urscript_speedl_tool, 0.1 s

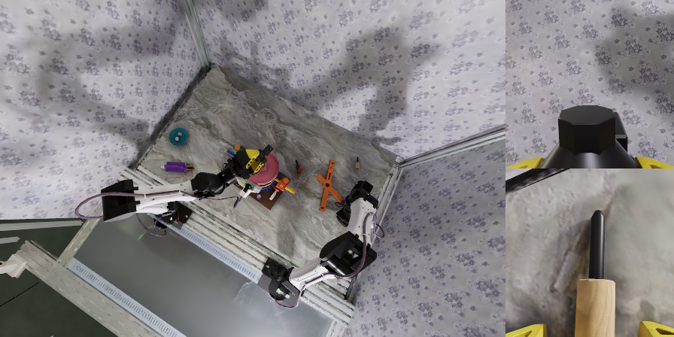R 448 927 -30, 29 87 -40, -82 1 -57, 40. L 19 590 179, 80 -38 47, 45 89 -4, 38. Camera 942, 0 97 23, 100 0 0

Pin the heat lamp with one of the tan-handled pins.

speedl(in_tool([0.000, 0.000, 0.000, 0.00, 0.00, 0.00]), a=5) # right
rq_move(255) # right
speedl(in_tool([0.000, 0.000, 0.000, 0.00, 0.00, 0.00]), a=5) # left
rq_move(255) # left
